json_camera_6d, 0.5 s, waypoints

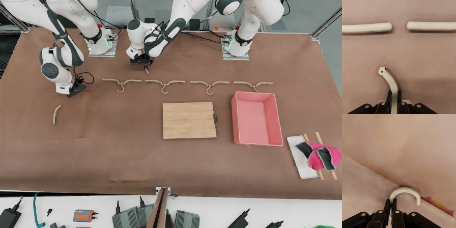R -646 -201 1028, -23 1 97, -80 57 -20, 8. L -183 -346 1081, 0 32 95, -100 -4 1, 12. Camera 932, 0 -32 -95
{"right": {"position": [-0.646, -0.201, 1.028], "rotation": [0.558, 0.820, 0.128, -0.796, 0.573, -0.197], "gripper": 0.008}, "left": {"position": [-0.183, -0.346, 1.081], "rotation": [-0.045, 0.946, -0.320, -0.999, -0.043, 0.013], "gripper": 0.012}}

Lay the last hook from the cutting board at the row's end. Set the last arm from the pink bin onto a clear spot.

{"right": {"position": [-0.647, -0.200, 1.026], "rotation": [0.559, 0.820, 0.127, -0.795, 0.573, -0.200], "gripper": 0.004}, "left": {"position": [-0.181, -0.347, 1.079], "rotation": [-0.046, 0.947, -0.319, -0.999, -0.043, 0.016], "gripper": 0.004}}
